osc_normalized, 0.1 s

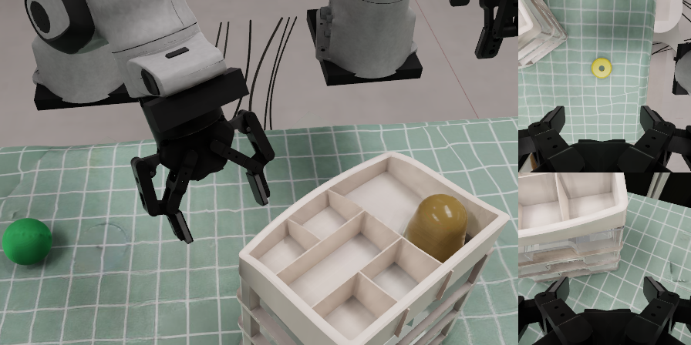R 455 -45 173, 49 26 -84, 40 -92 -5, 85. L 321 248 300, -5 3 -100, -100 3 5, 85. Camera 843 -58 689, -65 8 -75, 13 99 0

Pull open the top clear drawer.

[0.011, 0.015, -0.008, 0.000, -0.015, 0.024, -1.00, 0.000, 0.000, 0.000, 0.000, 0.000, 0.000, -1.00]
